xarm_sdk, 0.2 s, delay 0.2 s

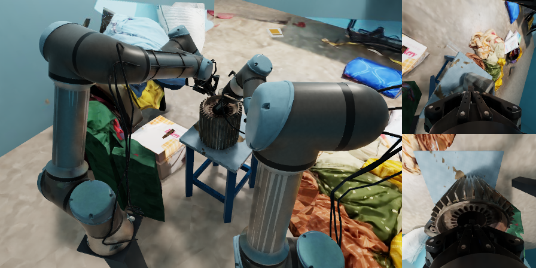R 520 60 153, 19 47 -86, -92 38 0, 1. L 625 95 128, -6 -50 -86, 16 -86 48, 2. Camera -310 -88 901, 66 17 -73, 25 -97 0
right.set_servo_cartesian([520.2, 60.1, 153.0, 179.9, 30.6, -112.6])
right.set_gripper_position(7)
left.set_servo_cartesian([625.2, 94.9, 128.3, 150.7, 7.8, 6.3])
left.set_gripper_position(19)

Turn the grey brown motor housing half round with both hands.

right.set_servo_cartesian([542.6, 72.6, 154.4, 179.9, 31.2, -123.0])
right.set_gripper_position(4)
left.set_servo_cartesian([651.3, 46.5, 127.6, 145.0, 6.6, -24.9])
